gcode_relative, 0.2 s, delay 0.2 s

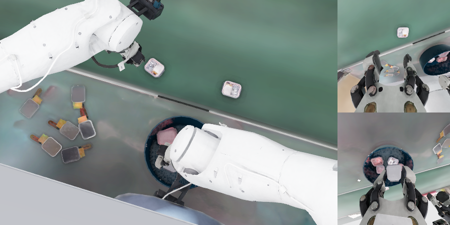R 280 13 109, -5 21 -98, 17 97 20, 39. L 492 186 128, 8 -4 -100, -39 -92 0, 59. Camera 183 -7 1225, 18 5 -98, 29 -96 0

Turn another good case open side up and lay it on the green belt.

T1 G91 G1 X13.7 Y-1.9 Z6.7 A4.6 B5.7 C-9.5 S24.2
T2 G91 G1 X-10.0 Y-9.3 Z5.4 A-3.5 B-7.3 C-4.2 S60.5
